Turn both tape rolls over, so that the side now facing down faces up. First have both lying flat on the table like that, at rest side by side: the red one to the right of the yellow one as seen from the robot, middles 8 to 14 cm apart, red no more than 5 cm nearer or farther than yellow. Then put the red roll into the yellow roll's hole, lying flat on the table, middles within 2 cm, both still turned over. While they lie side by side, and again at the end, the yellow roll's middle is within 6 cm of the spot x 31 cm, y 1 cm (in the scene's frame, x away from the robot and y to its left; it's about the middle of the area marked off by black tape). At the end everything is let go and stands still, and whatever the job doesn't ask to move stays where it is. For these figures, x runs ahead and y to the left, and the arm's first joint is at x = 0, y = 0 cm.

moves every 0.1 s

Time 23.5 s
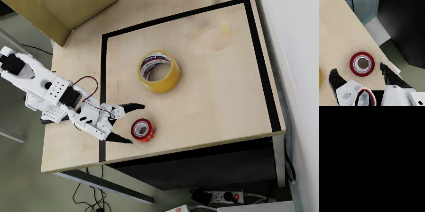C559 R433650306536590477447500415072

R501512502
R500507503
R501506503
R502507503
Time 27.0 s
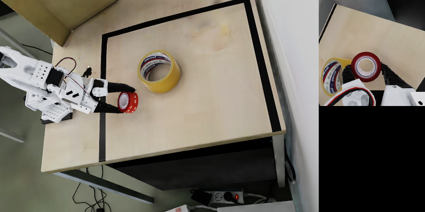C559 R429647323566572479430550449051

R499498502521522488490
R500499500531531483490
R501498500534532482490
R501499500535531483490
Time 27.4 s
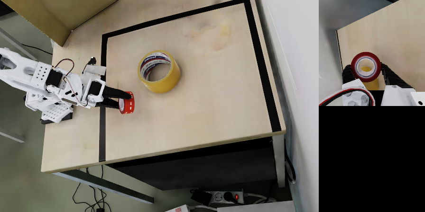C559 R429647324574564480437576513051

R501498500536530482490
R500500500537529482490
R501499500538527482490
R500500500539526483490
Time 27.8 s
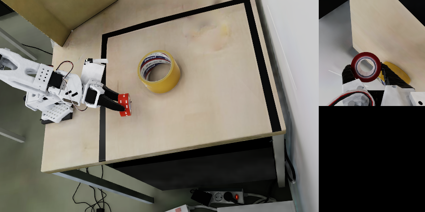C559 R429646324582553480479562576051

R500500500540525484490
R500501500542524484490
R501504500528516488490
R501508500515508493490
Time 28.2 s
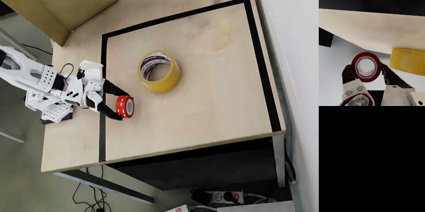C559 R430646324587544480512520597051

R500509500511506496490
R500509500509504497490
R501506500506503497490
R502505499504502498490
